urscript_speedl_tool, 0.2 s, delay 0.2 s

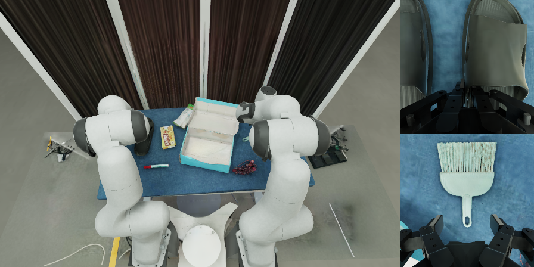R 310 1065 697, 0 100 1, 36 1 -93, 70. L -399 1124 696, 8 98 18, 100 -9 4, 7. Camera 1164, 0 85 53, 100 0 0

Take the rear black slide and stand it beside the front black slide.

speedl(in_tool([0.002, -0.004, 0.034, -0.03, -0.01, 0.00]), a=5) # right
rq_move(117) # right
speedl(in_tool([0.005, 0.003, -0.003, -0.01, 0.01, 0.01]), a=5) # left
rq_move(147) # left
